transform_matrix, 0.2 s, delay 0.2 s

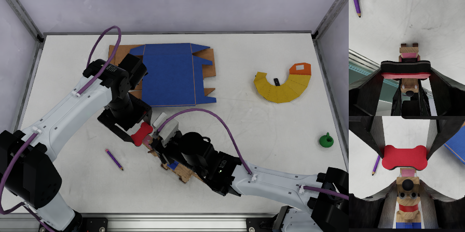R 234 62 144, 55 77 -32, 81 -59 -1, 32. L 265 112 143, -4 -3 -100, 78 -62 -1, 67. Camera -25 -3 869, 42 1 -91, 0 -100 -1
right matrix: 0.195 0.809 0.555 0.234 0.259 -0.588 0.766 0.062 0.946 -0.006 -0.324 0.144; gripper: 0.032
left matrix: 0.620 0.784 -0.035 0.265 0.783 -0.621 -0.032 0.112 -0.047 -0.008 -0.999 0.143; gripper: 0.067

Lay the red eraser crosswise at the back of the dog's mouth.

right gripper: 0.026
left matrix: 0.609 0.793 -0.002 0.263 0.793 -0.609 -0.016 0.107 -0.014 0.008 -1.000 0.137; gripper: 0.060
